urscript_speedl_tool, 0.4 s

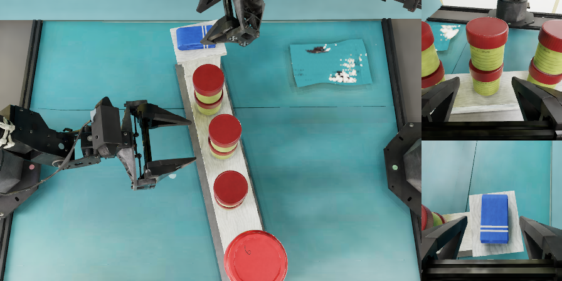R -13 585 403, -71 70 -8, -12 -1 99, 64. L -50 629 189, 97 21 15, 15 -1 -99, 63. Camera 797, -1 96 29, 100 1 0

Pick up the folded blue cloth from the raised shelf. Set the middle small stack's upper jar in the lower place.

speedl(in_tool([-0.023, 0.001, 0.062, -0.02, 0.01, 0.01]), a=5) # right
rq_move(0) # right
speedl(in_tool([0.021, 0.001, 0.102, 0.00, 0.00, 0.00]), a=5) # left
rq_move(0) # left
